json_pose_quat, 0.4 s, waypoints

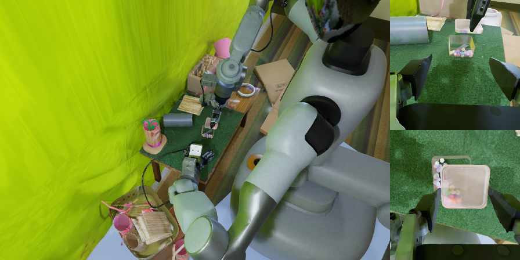R 355 -53 64, 16 5 -99, 29 -96 -1, 58. L 345 76 60, 25 -92 -31, -97 -26 0, 70. Camera 21 735 1042, 30 -56 -77, -88 -47 0
{"right": {"position": [0.355, -0.053, 0.064], "rotation": [0.015, -0.986, -0.143, -0.082], "gripper": 0.058}, "left": {"position": [0.345, 0.076, 0.060], "rotation": [0.356, 0.643, -0.492, 0.466], "gripper": 0.070}}

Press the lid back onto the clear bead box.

{"right": {"position": [0.365, -0.031, 0.061], "rotation": [0.012, -0.987, -0.134, -0.085], "gripper": 0.047}, "left": {"rotation": [0.354, 0.645, -0.491, 0.468]}}
